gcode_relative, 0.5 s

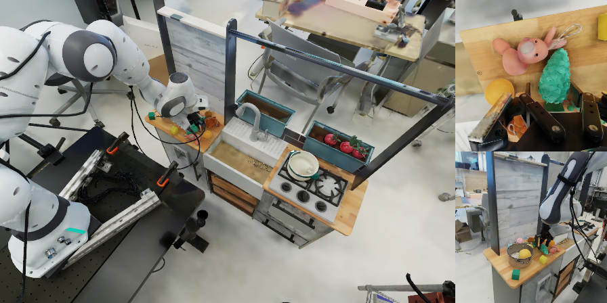R 631 11 19, 11 -2 -99, 12 99 -1, 61. Camera 134 -515 926, 44 29 -85, 56 -83 0

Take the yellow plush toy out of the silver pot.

G91 G1 X-2.9 Y12.4 Z66.1 A-1.1 B1.1 C5.6 S61.6
